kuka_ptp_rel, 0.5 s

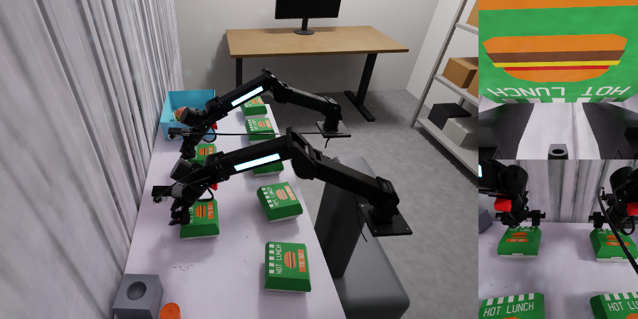R joints 9 158 133 -29 6 8, 644 -150 64, 60 0 -80, -1 100 -1, 61. L joints -9 157 132 -30 -7 -7, 645 173 64, 60 1 -80, -2 100 0, 60. Camera 473 818 794, -5 -78 -62, -100 7 0

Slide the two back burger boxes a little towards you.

R: PTP_REL {A1 0.26, A2 -4.23, A3 -2.98, A4 -10.68, A5 -1.37, A6 0.91}
R: GRIP(59.8)
L: PTP_REL {A1 -0.27, A2 -4.29, A3 -3.15, A4 -10.72, A5 0.88, A6 -1.25}
L: GRIP(59.5)
